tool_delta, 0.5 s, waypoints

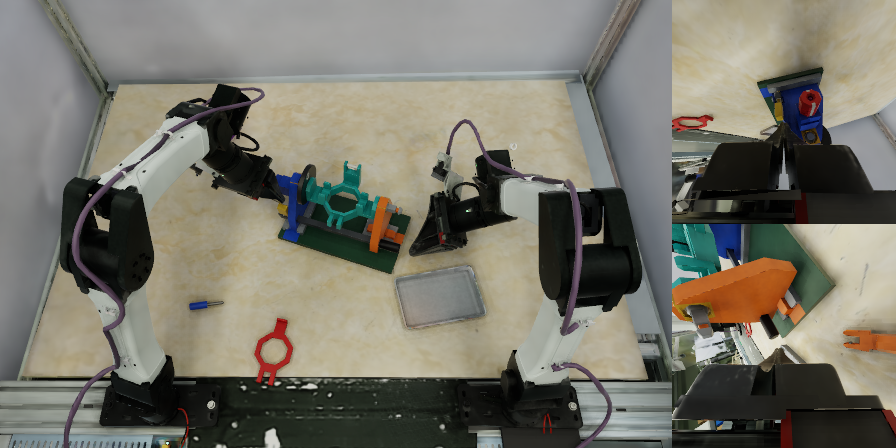R 114 899 446, -82 57 7, 57 79 21, 0. L -146 846 531, 29 95 9, 42 -21 89, 0. Camera 953, -3 87 49, 100 4 0

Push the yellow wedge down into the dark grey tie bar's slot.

R500500500501501500501 L501491510500500501500
